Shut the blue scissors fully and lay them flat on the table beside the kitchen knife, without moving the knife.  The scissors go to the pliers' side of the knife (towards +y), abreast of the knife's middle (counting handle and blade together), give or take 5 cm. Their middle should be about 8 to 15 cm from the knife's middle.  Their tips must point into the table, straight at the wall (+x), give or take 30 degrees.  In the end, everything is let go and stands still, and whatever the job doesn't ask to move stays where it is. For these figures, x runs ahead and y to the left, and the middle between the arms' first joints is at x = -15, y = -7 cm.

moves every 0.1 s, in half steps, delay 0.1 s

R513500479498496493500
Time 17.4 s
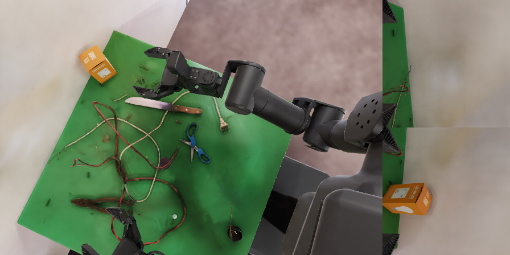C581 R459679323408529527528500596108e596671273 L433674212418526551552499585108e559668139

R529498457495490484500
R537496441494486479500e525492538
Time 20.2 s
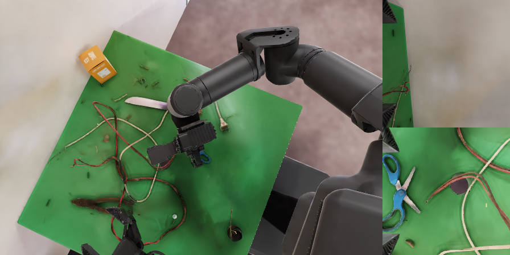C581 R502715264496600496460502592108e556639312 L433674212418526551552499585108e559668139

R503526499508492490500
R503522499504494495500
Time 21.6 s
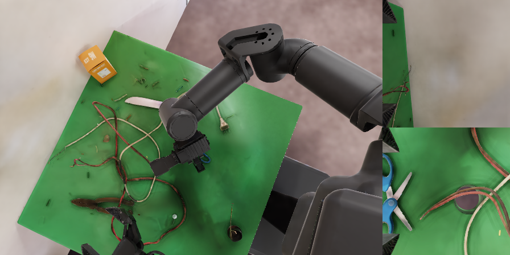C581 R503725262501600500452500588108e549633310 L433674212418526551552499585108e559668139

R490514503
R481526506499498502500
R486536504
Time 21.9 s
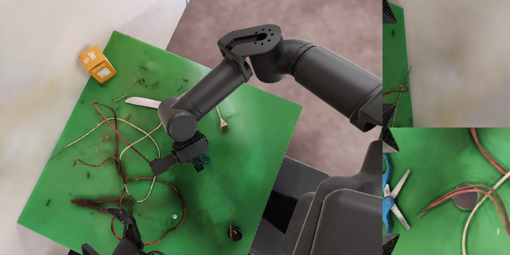C581 R501727263499600500451500587108e548634309 L433674212418526551552499585108e559668139

R493538502e489496494
R501536498e489490496
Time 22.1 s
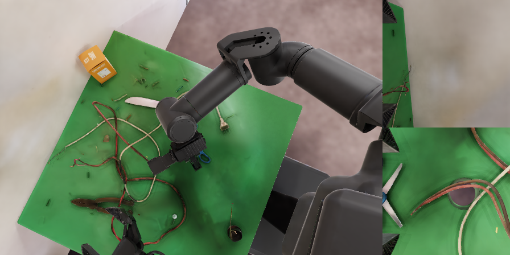C581 R500731262500600499451501587108e548634309 L433674212418526551552499585108e559668139

R498528506
R499518504
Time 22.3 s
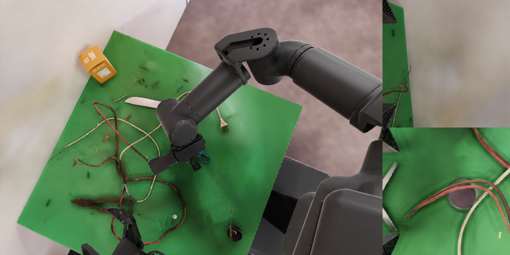C581 R500734263500600500451500587108e547633308 L433674212418526551552499585108e559668139

R500512500
R503504499500500500492
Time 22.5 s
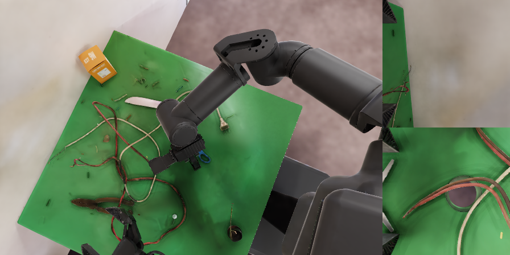C581 R499735263499600500451500587108e547634308 L433674212418526551552499585108e559668139

R503496499500500500492
R504492499500500500483e494484506
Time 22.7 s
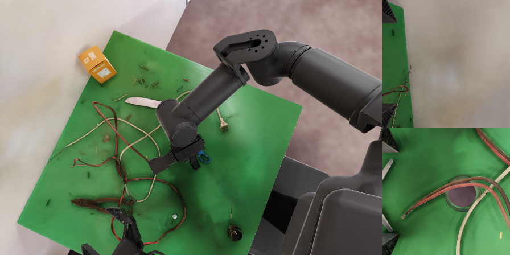C581 R500734263499600499451500587105e546633308 L433674212418526551552499585108e559668139

R503490503500500500485e493480508
R503488505501500498477
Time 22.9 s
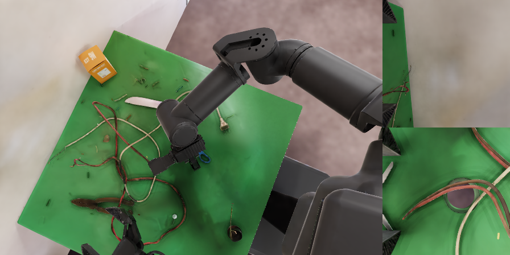C581 R499733262499600499451500587096e546632309 L433674212418526551552499585108e559668139

R504490506501500498482
R505490504501500498472
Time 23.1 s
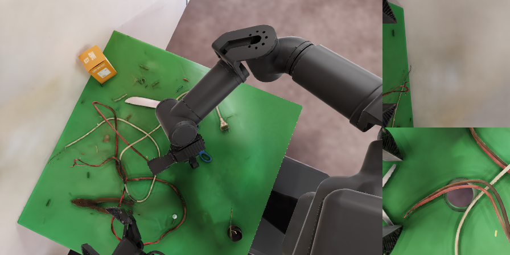C581 R499731263499600499451500587085e546630309 L433674212418526551552499585108e559668139

R508492503501500498478
R508494503501500498468
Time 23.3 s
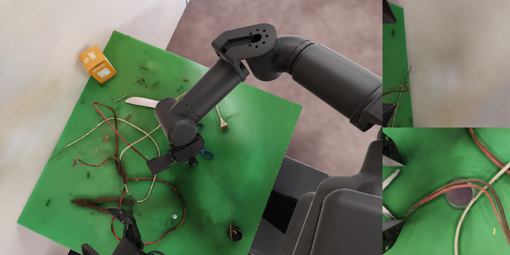C581 R499730263499600499451500587070e545630309 L433674212418526551552499585108e559668139

R508496503501500498476
R508496503501500498466e496486505
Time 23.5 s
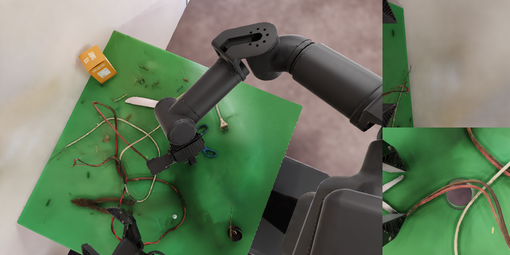C581 R499729263499600499451500587053e545629310 L433674212418526551552499585108e559668139

R507492504501500498475e496482507
R509494505501500498467
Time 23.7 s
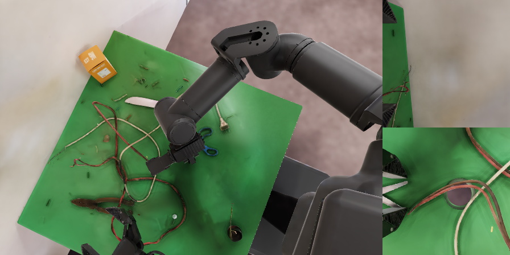C581 R499728263499600499451500587034e545628310 L433674212418526551552499585108e559668139

R505496504500500500477
R501498503500500500480
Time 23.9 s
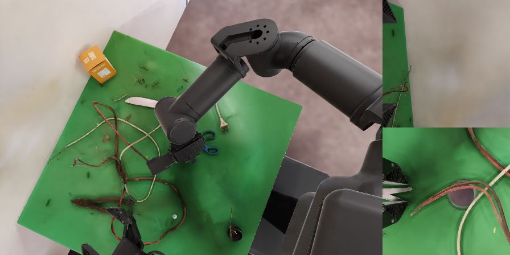C581 R500728263499600499451500587016e545627311 L433674212418526551552499585108e559668139

R501500503500500500489
R499498502500500500508
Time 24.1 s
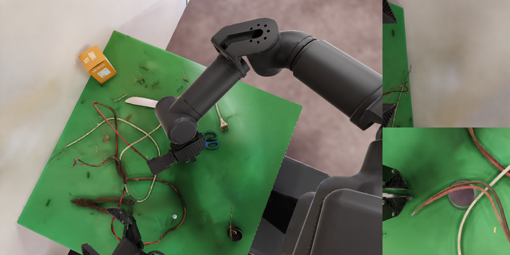C581 R500728263499600499451500587010e545627311 L433674212418526551552499585108e559668139

R499496502500500500510
R511494506500504500530
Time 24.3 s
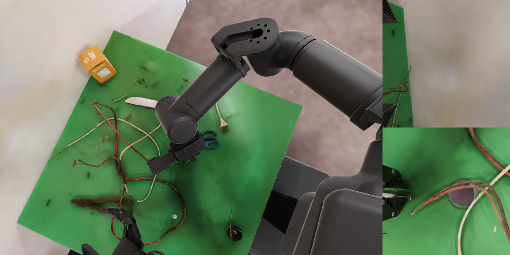C581 R500727263499600499451500587016e545627311 L433674212418526551552499585108e559668139

R521492511500506500525e514490520
R543494523500512500539e535494535
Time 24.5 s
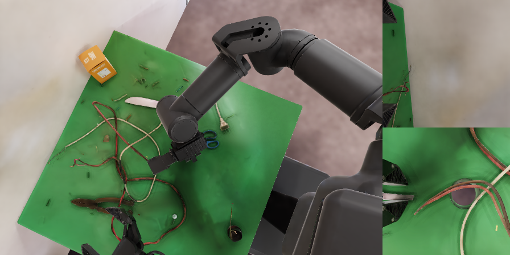C581 R502727264499600499453501588035e547626313 L433674212418526551552499585108e559668139

R559494533502516501528
R550498526501514498518
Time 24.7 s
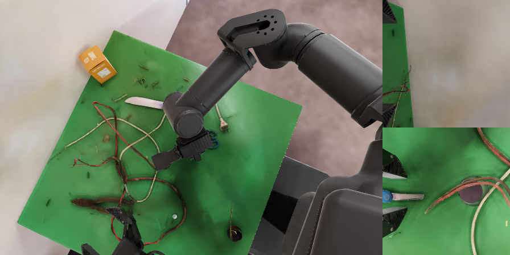C581 R507725267498600500458499591057e551626317 L433674212418526551552499585108e559668139

R552500520499514497527
R550500521500514500523
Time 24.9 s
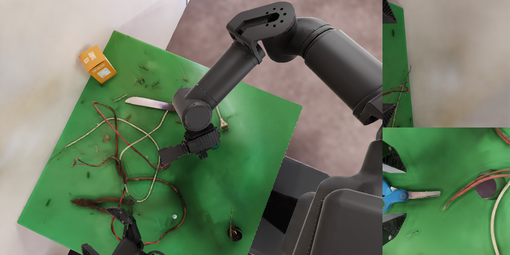C581 R511725269499600500462500593067e556626321 L433674212418526551552499585108e559668139

R551502524500514500517
R541502516498512499506
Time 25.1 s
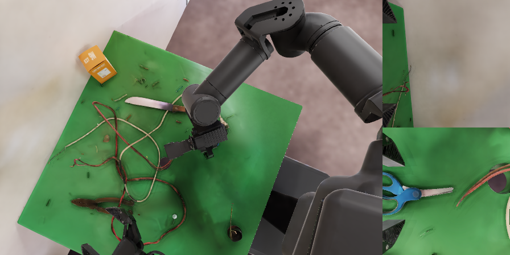C581 R516725272499600500467499594083e561626323 L433674212418526551552499585108e559668139

R533502513499508497500
R526502511500506500500
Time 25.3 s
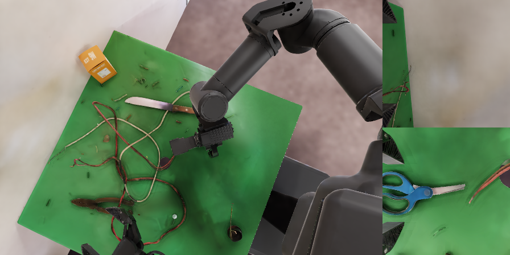C581 R520726273500600500470500595084e564626325 L433674212418526551552499585108e559668139

R520500509500506500500
R518502508500506500500
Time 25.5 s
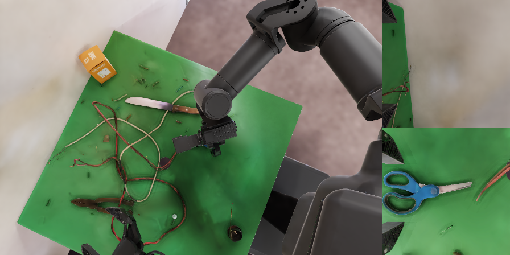C581 R522726274499600500472500596084e566626326 L433674212418526551552499585108e559668139

R513502506
R515502507500504500500
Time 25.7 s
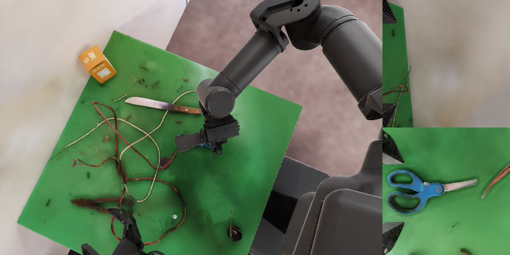C581 R523726275499600500473500596084e568626327 L433674212418526551552499585108e559668139

R515500507
R513500506500504500500
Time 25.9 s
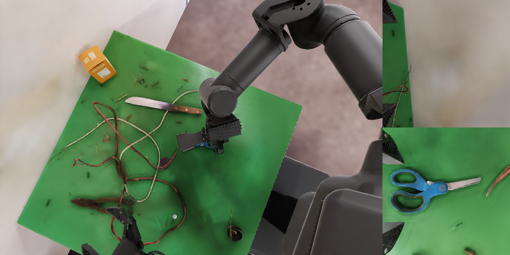C581 R525726276500600500474500597084e569625328 L433674212418526551552499585108e559668139

R508500503
hold
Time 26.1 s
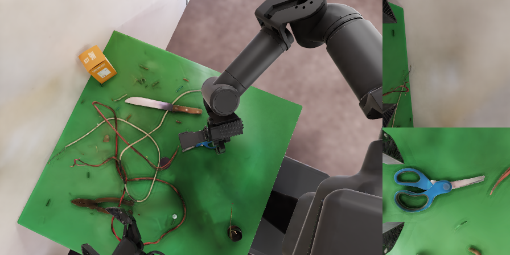C581 R525726276499600500475500597084e570625328 L433674212418526551552499585108e559668139

hold
hold
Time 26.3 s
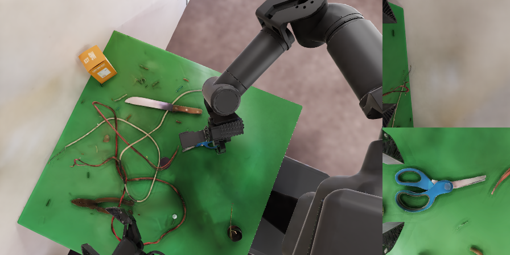C581 R525726276499600500476500597084e570626328 L433674212418526551552499585108e559668139

hold
R491504490500508500500
R483508482500512500500
R482510477499510497500
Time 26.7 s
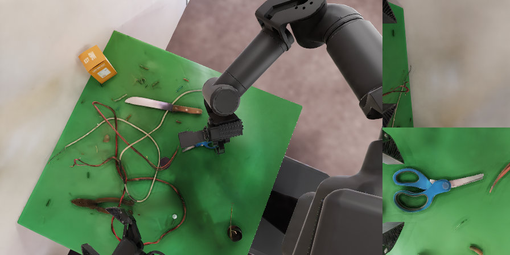C581 R524727274499600500480500598084e569626327 L433674212418526551552499585108e559668139

R490508486499506497500
R494510494
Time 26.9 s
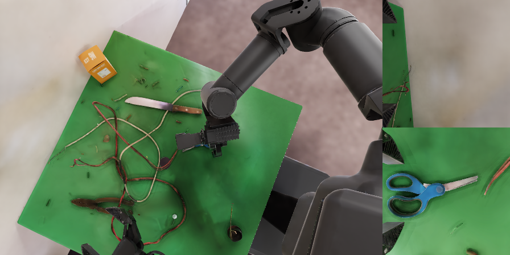C581 R523727273500600499482501598084e568627326 L433674212418526551552499585108e559668139

R499514497
R501516498
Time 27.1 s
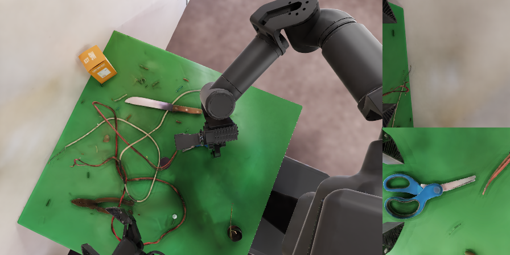C581 R522728273500600500483500598084e568628326 L433674212418526551552499585108e559668139

R501514498500500500496
R503512499
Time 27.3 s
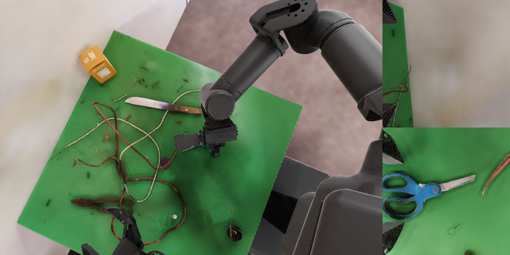C581 R522730273500600500483500599083e568628326 L433674212418526551552499585108e559668139

R503504499500500500478
R503498499500500500480
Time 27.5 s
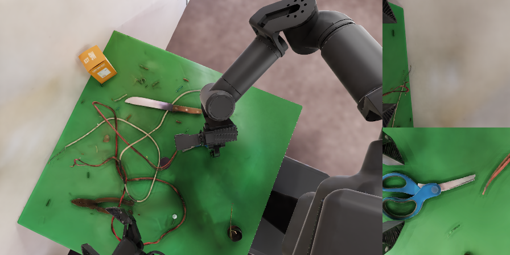C581 R522730273500600500483500599076e568629325 L433674212418526551552499585108e559668139

R501496498500500500468
R502498501500500500478
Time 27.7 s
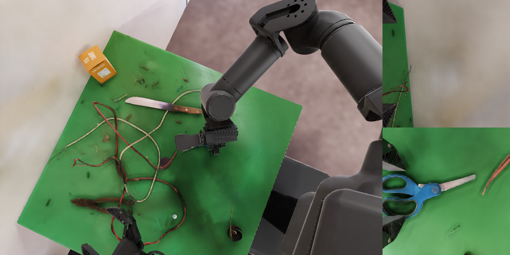C581 R522730272500600500483500599066e568629326 L433674212418526551552499585108e559668139

R500498500500500500479
R500498500500500500479
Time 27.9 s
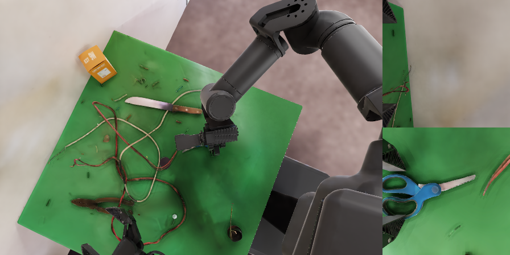C581 R523730272500600500483500599066e568629326 L433674212418526551552499585108e559668139

R500500500500500500479
hold
R499476497
R497454497501498498490
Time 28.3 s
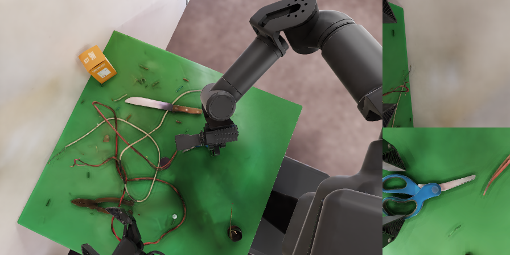C581 R523728272500600500483500599066e568628326 L433674212418526551552499585108e559668139

R485450493500510500490
R480456489499526502490
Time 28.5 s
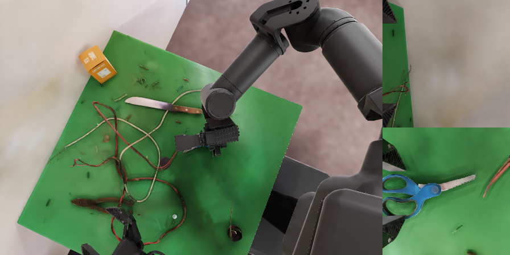C581 R522723271501600500486500599066e568627327 L433674212418526551552499585108e559668139

R482468485499534502490
R482474483500534500490
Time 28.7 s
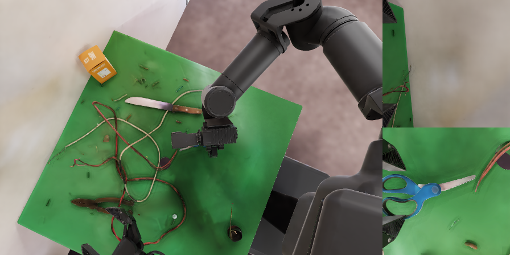C581 R520719270500600500498500600066e568626327 L433674212418526551552499585108e559668139

R482482479500534500490
R479486476500536500490
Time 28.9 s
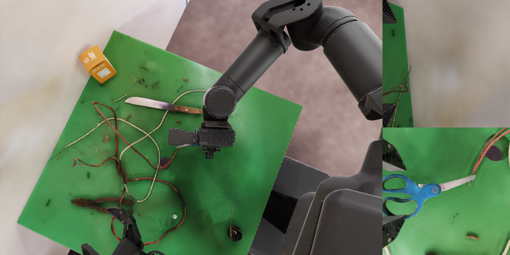C581 R518717269500600501511499599066e568627327 L433674212418526551552499585108e559668139

R479492470498534499490
R477494469498534499490
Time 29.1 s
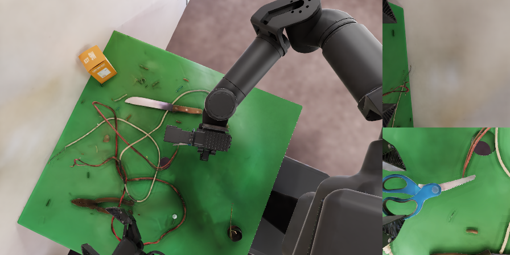C581 R516716267500600500524499597066e568629325 L433674212418526551552499585108e559668139

R486496478498520499490
R488498479497516501490e482492496
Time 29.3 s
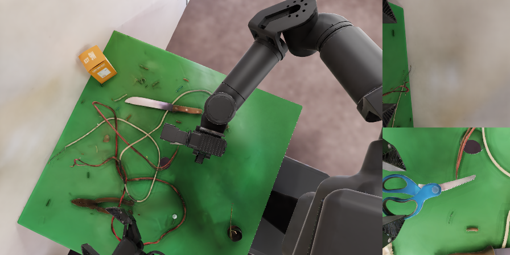C581 R514716265501600500533500595066e567629325 L433674212418526551552499585108e559668139

R485498482499520502490e478490497
R485498482502518501490
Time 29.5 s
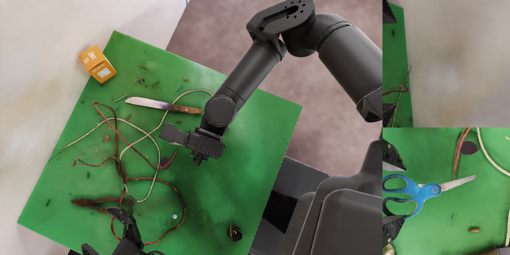C581 R513716263500600499540501592066e565629324 L433674212418526551552499585108e559668139

R492498487500512500490
R494500485498510499490
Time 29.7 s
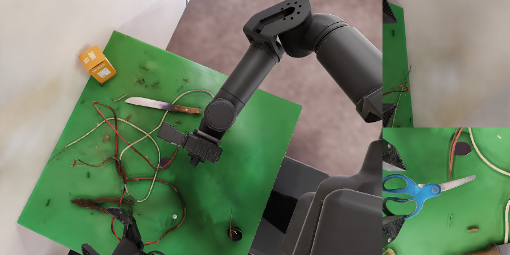C581 R511716262500600500545500590066e564629323 L433674212418526551552499585108e559668139

R492500487500512500490e480490495
R488500485500512500490e477488494
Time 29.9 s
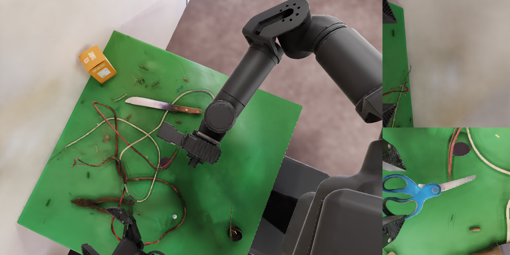C581 R511716261500600500549500587066e563629323 L433674212418526551552499585108e559668139

R487498487500510500490
R491500490500508500490
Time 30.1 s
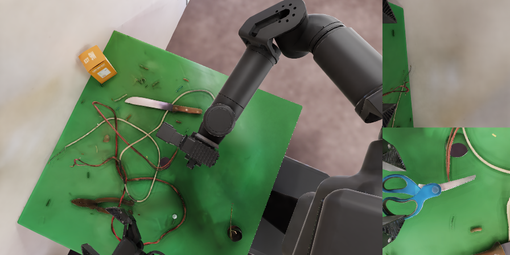C581 R510715260500600500552500585066e561628322 L433674212418526551552499585108e559668139

R497502497
Re493490502
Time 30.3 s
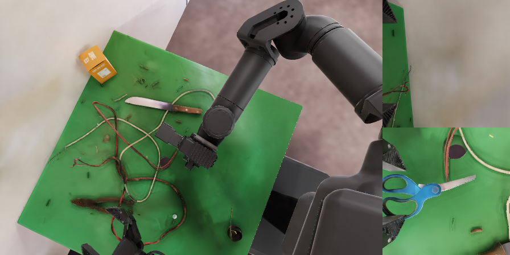C581 R509716259500600500554500584066e560628322 L433674212418526551552499585108e559668139

Re493490502
hold
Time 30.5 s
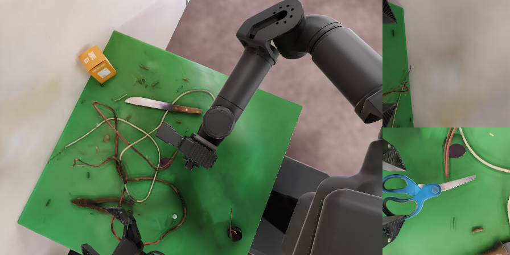C581 R509716260500600500554500584066e560628322 L433674212418526551552499585108e559668139

R499498496
hold
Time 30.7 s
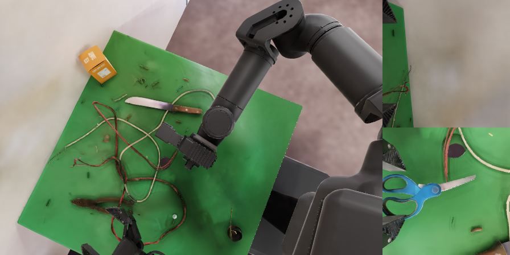C581 R509716259500600500554500584066e560628322 L433674212418526551552499585108e559668139

hold
hold
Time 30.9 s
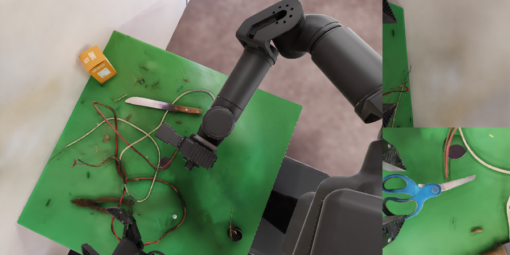C581 R509716259500600500554500584066e560628322 L433674212418526551552499585108e559668139

hold
R485514508
R469528517
R452534530
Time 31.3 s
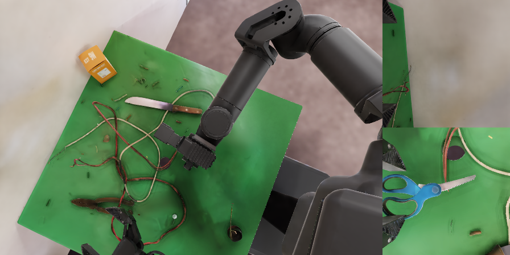C581 R506718260500600499553500585066e558628321 L433674212418526551552499585108e559668139

R444532534
R460518524
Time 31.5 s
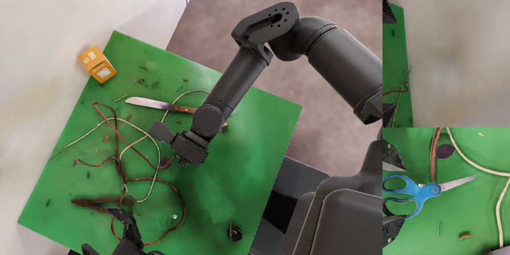C581 R501721263500600499553500585066e556628320 L433674212418526551552499585108e559668139

R460514524
R451516526500504500490e471488486
